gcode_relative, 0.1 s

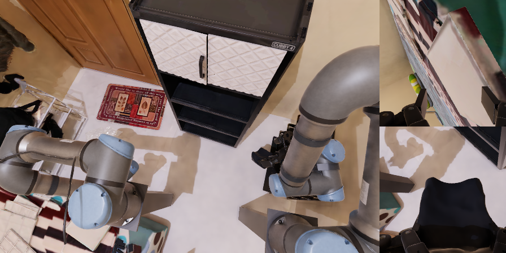R 289 -244 687, -1 46 -89, 59 -71 -38, 68. L -55 600 419, -70 59 -40, 6 -51 -86, 65. Camera 87 -5 1618, 31 14 -94, 18 -98 -8

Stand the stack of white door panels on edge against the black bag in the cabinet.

T1 G91 G1 X0.8 Y1.1 Z-1.2 A-0.5 B0.3 C-0.4 S28.3
T2 G91 G1 X0.4 Y-2.0 Z-11.5 A5.0 B1.2 C1.8 S65.2
